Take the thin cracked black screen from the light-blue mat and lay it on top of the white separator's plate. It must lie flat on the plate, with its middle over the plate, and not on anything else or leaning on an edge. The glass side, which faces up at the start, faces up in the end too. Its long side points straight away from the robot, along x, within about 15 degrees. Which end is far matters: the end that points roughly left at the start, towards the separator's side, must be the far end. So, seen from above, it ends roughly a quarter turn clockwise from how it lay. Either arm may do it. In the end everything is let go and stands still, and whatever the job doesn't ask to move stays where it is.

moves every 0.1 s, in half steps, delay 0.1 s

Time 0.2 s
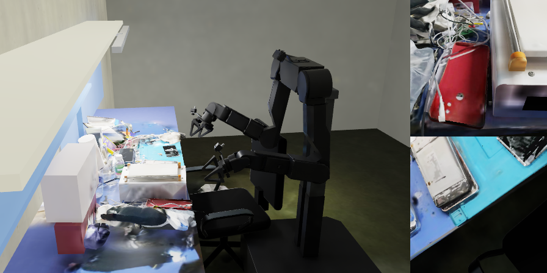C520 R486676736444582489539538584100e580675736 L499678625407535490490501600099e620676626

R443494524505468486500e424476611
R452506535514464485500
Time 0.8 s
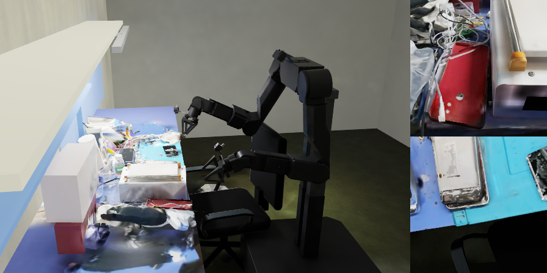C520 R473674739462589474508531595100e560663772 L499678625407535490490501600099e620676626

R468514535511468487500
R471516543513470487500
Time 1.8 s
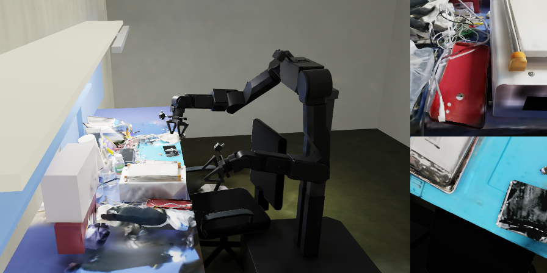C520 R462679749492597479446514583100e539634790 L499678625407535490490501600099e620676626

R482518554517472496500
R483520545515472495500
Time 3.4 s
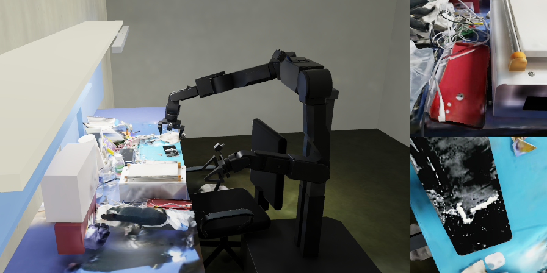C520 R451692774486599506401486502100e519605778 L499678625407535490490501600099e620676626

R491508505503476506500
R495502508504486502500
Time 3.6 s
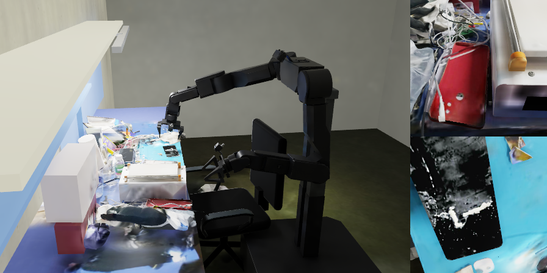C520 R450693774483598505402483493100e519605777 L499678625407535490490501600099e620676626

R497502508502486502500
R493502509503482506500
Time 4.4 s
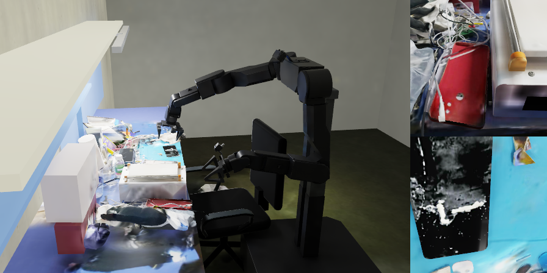C520 R448695775477597504405479475100e519604778 L499678625407535490490501600099e620676626

R503502506
R501500506
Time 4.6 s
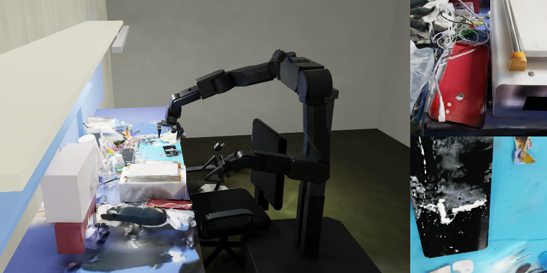C520 R448695775477597504406479475100e519604778 L499678625407535490490501600099e620676626

hold
R502500504
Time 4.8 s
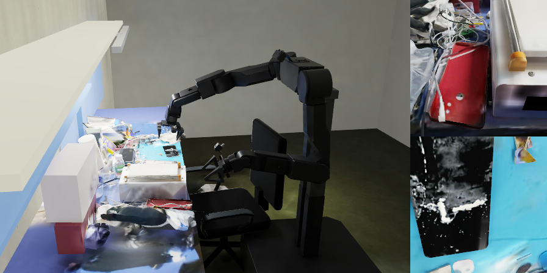C520 R448695776477597504405479475100e519604778 L499678625407535490490501600099e620676626

hold
hold
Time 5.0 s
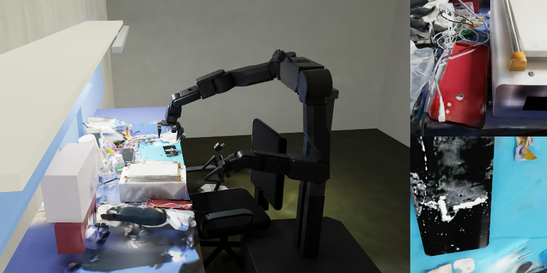C520 R448695776477597504405479475100e519604778 L499678625407535490490501600099e620676626

hold
hold
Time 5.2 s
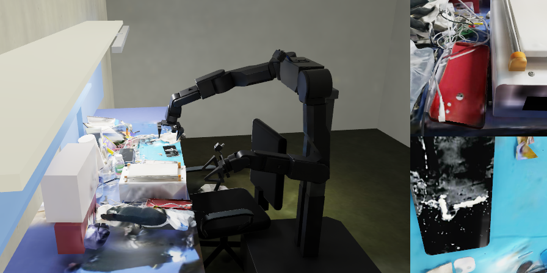C520 R448695776477597504405479475100e519604778 L499678625407535490490501600099e620676626

R491500491497498510460
R481502488496498522460
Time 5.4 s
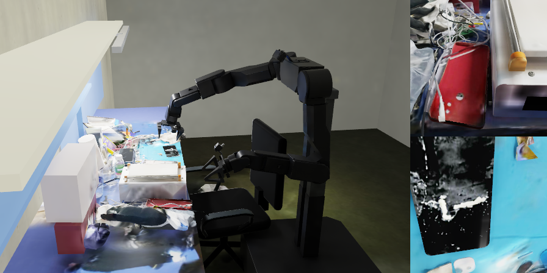C520 R447694776475597504406477475092e520604779 L499678625407535490490501600099e620676626

R484506484492498523460
R492514483490496521460
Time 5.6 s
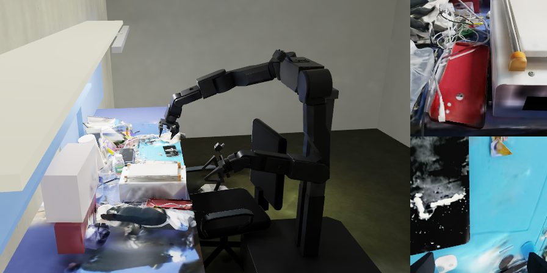C520 R444693775466594503409468474056e521605782 L499678625407535490490501600099e620676626

R488514477490496521460
R486514476490496523469
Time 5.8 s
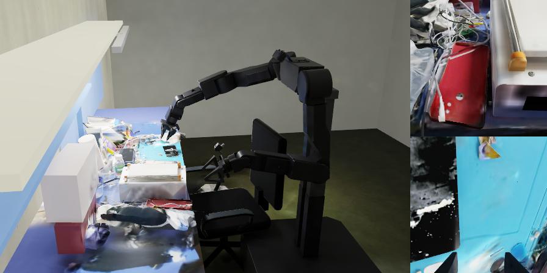C520 R442694774458591500412460474022e523607785 L499678625407535490490501600099e620676626

R486522480492496521489
R491532487494498519500
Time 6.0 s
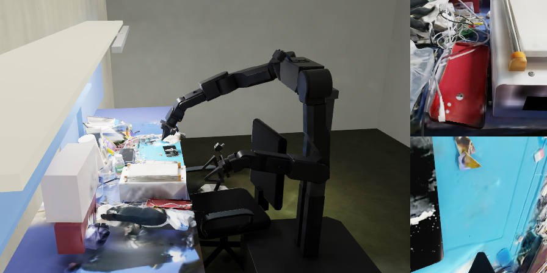C520 R440695772450586496417451474000e525609787 L499678625407535490490501600099e620676626

R495540493497498514500
R499544494497498508500
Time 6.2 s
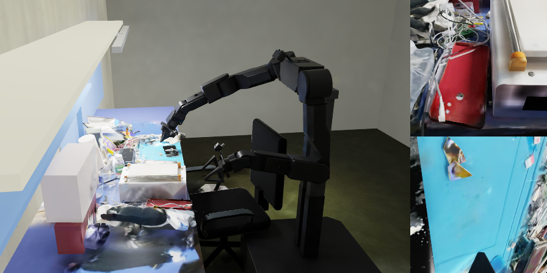C520 R438697770444582494421444474000e526612787 L499678625407535490490501600099e620676626

R496542498
R499540494
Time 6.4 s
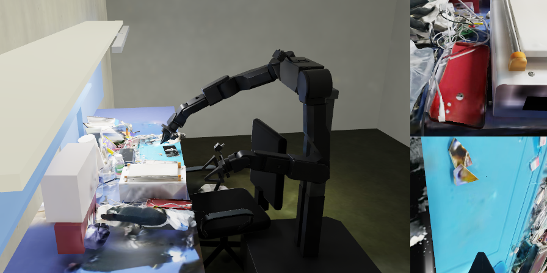C520 R438701771441580492423441474000e526615786 L499678625407535490490501600099e620676626

R499536490
R500524496
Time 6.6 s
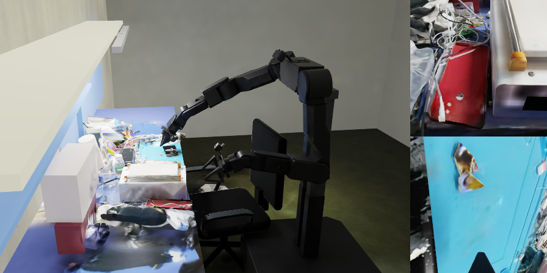C520 R438703770441580492423441475000e525616784 L499678625407535490490501600099e620676626

R502524500
R502524498
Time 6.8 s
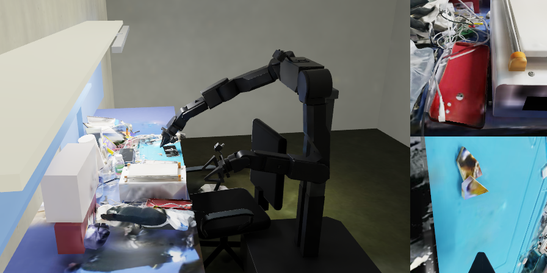C520 R437704770441580492423441475000e525617783 L499678625407535490490501600099e620676626

R503528494
R505530490
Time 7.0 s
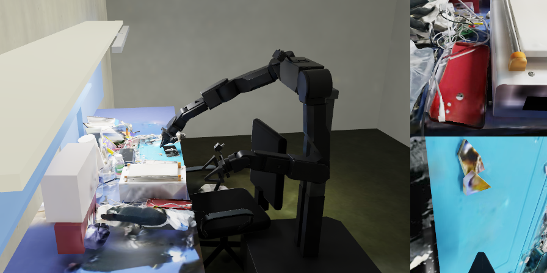C520 R437705771441580492423441475000e525618782 L499678625407535490490501600099e620676626

R503528492
R505524494
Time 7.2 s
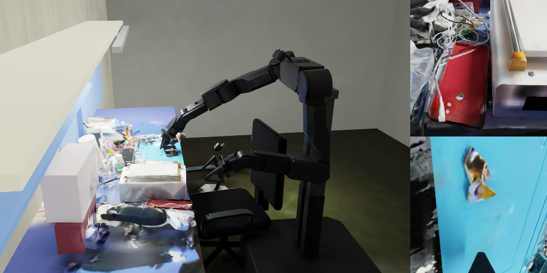C520 R437707770441580492423441475000e525619780 L499678625407535490490501600099e620676626

R504518496
R503512494
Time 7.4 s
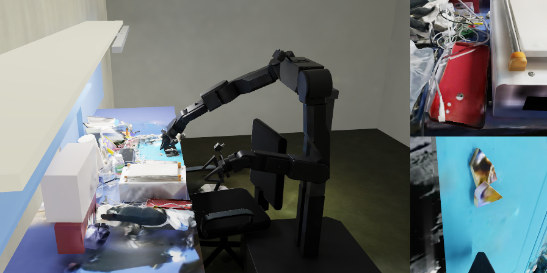C520 R437708771441580492423441475000e524619779 L499678625407535490490501600099e620676626

R503510494
R501510492
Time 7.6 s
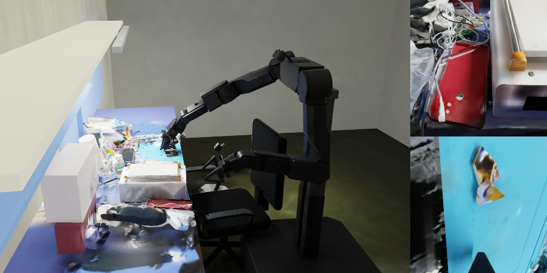C520 R438708771441580493423441475000e524619779 L499678625407535490490501600099e620676626

R503510492
R503510492
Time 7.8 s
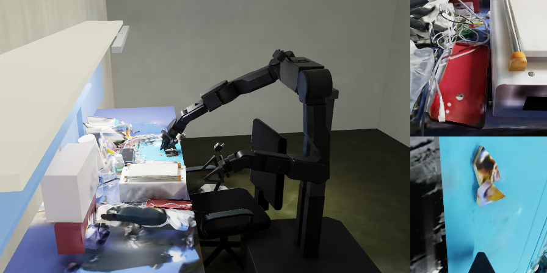C520 R437709771441580493423441475000e524620779 L499678625407535490490501600099e620676626

R502506496
hold
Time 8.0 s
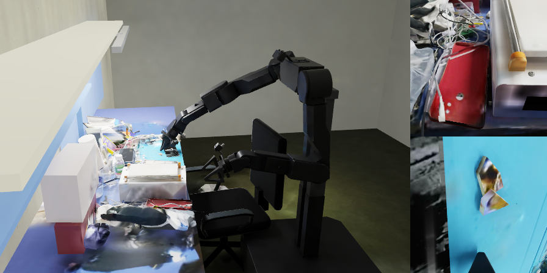C520 R438709770441581493423442475000e524620778 L499678625407535490490501600099e620676626

hold
hold
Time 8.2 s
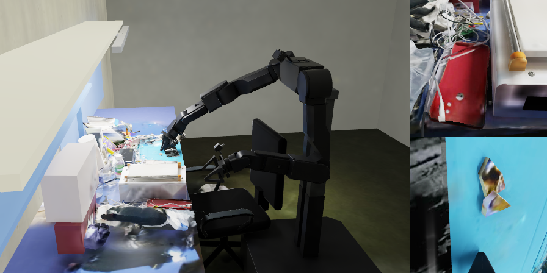C520 R438710770441581493423442475000e524620778 L499678625407535490490501600099e620676626

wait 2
R506502501
R514504503
R526504505
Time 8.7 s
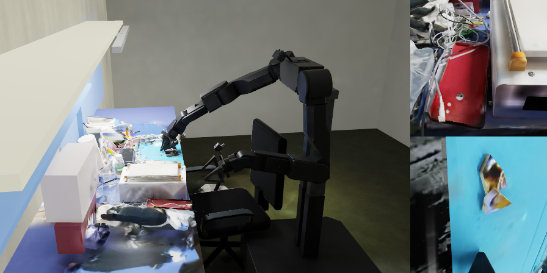C520 R438710770441581494423442474000e524620779 L499678625407535490490501600099e620676626

R533500508
R539502512
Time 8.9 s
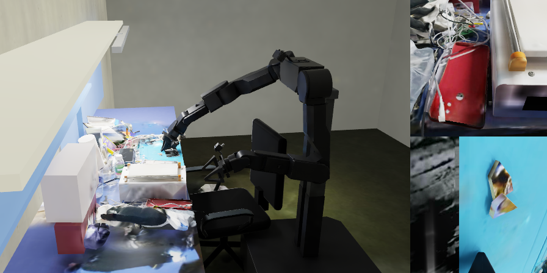C520 R440710770441580494423441473000e525620781 L499678625407535490490501600099e620676626

R539502512
R539502512
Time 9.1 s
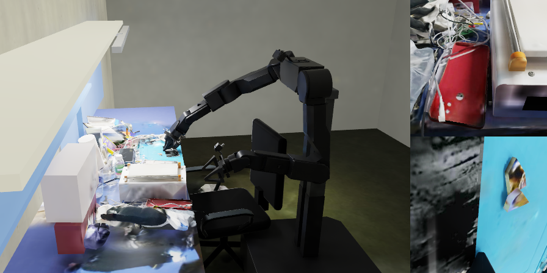C520 R442710771440580494424441473000e528620785 L499678625407535490490501600099e620676626

R539502510
R521502506
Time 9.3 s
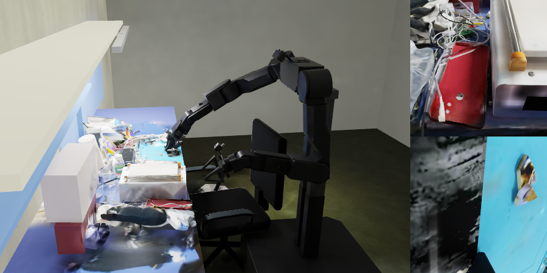C520 R445710772440580494424441473000e529620788 L499678625407535490490501600099e620676626

R504502500
R500486502
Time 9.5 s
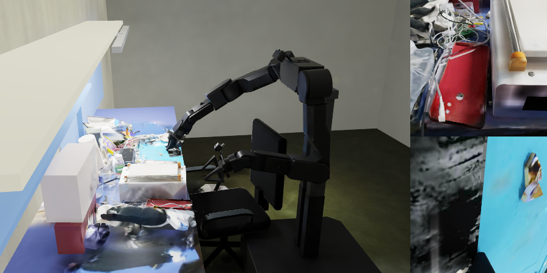C520 R446710772441580493424441473000e530620790 L499678625407535490490501600099e620676626

R500470504
R509446507501506490500
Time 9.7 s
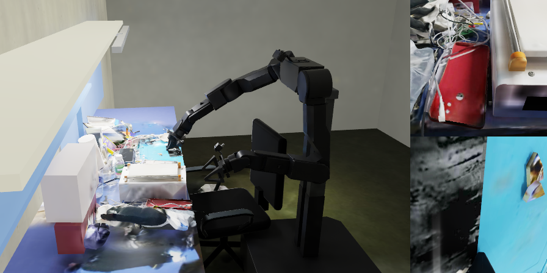C520 R447710772442581494423443473000e530619790 L499678625407535490490501600099e620676626

R519428514504510480500
R510418517506510481500
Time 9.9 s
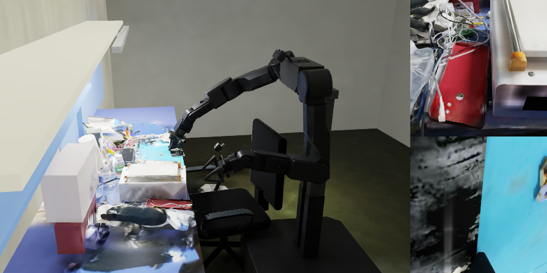C520 R451708773449586498417450474000e530617792 L499678625407535490490501600099e620676626

R507428513506510481500
R515452510506510477500
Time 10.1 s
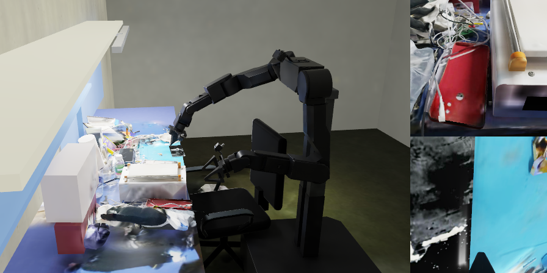C520 R452702775457590503412459476000e530612794 L499678625407535490490501600099e620676626

R519464512507512475500
R504472504501508488500
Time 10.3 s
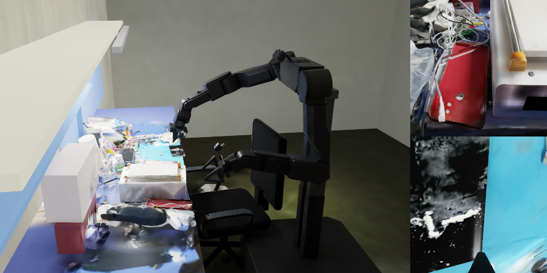C520 R456699777467594508407469478000e529609793 L499678625407535490490501600099e620676626

R496478502501508490540
R508484505504510484540
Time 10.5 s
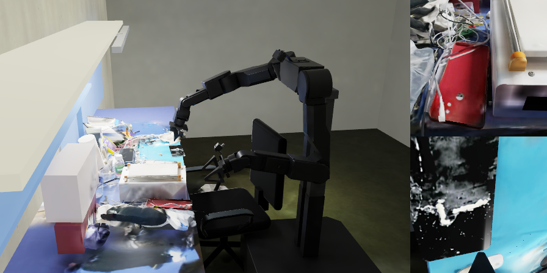C520 R458698778473596511405475480004e528608792 L499678625407535490490501600099e620676626

R500482504503510486540
R494482499499506494540
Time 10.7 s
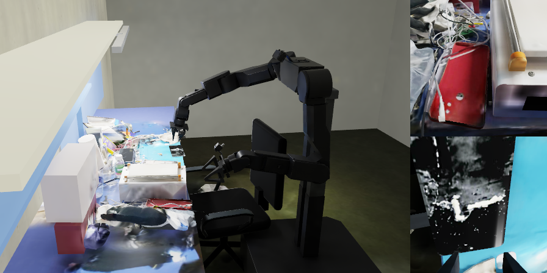C520 R459698779479597514403482482036e526608791 L499678625407535490490501600099e620676626

R496484504499506494540
R505488507501508490540
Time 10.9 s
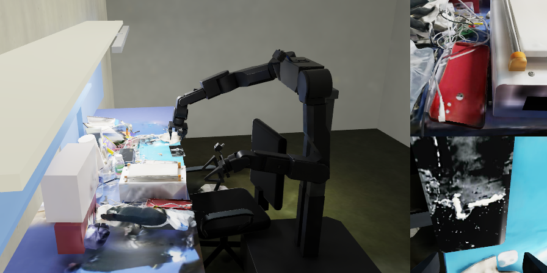C520 R460697779483597515402485484066e525607789 L499678625407535490490501600099e620676626

R501488506503508488526
R502488502501508488512
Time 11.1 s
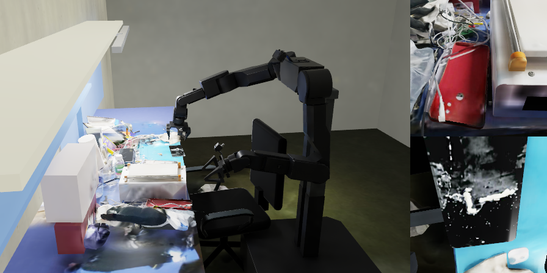C520 R461697780488598516401490486093e524607788 L499678625407535490490501600099e620676626

R498486504501506494500e492498485
R494488503
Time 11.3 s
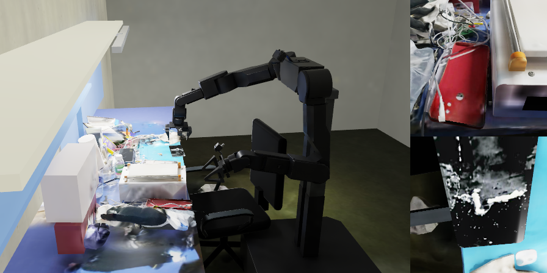C520 R462697780493598517401495488100e523607785 L499678625407535490490501600099e620676626

R492490501
R494492499
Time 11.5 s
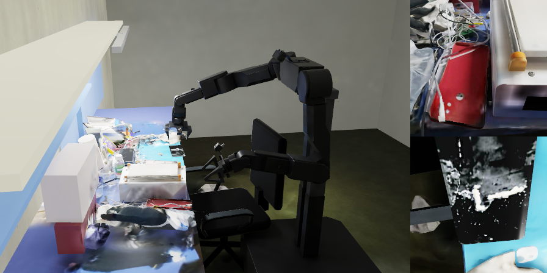C520 R462696781493598518401495488100e523607785 L499678625407535490490501600099e620676626

R494492497
R494492497
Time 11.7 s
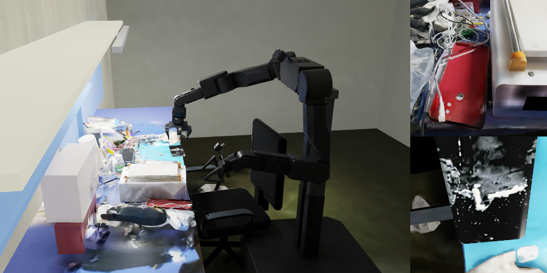C520 R462696781493598518401495489100e523607785 L499678625407535490490501600099e620676626

R496494498
R498494500
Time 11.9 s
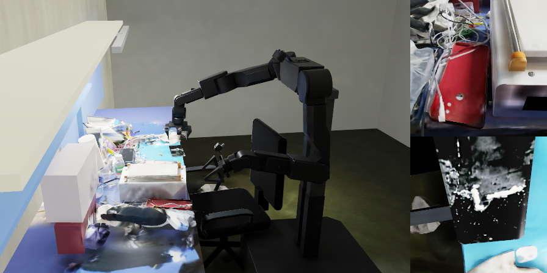C520 R462696780493598517401495489100e523607785 L499678625407535490490501600099e620676626

R498494500
R498496502
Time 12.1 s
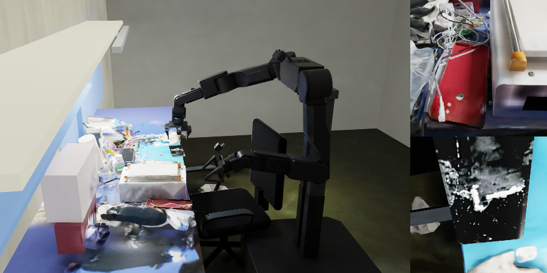C520 R462696780493598517401495489100e523607785 L499678625407535490490501600099e620676626

R498496500
R498496502
hold
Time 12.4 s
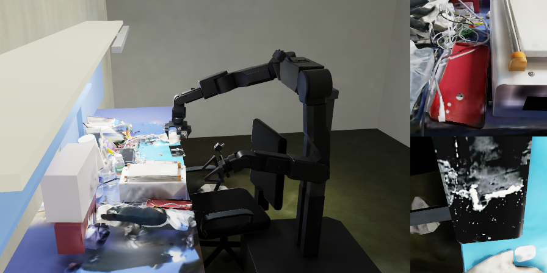C520 R462696780493598517401495489100e523607785 L499678625407535490490501600099e620676626

hold
hold
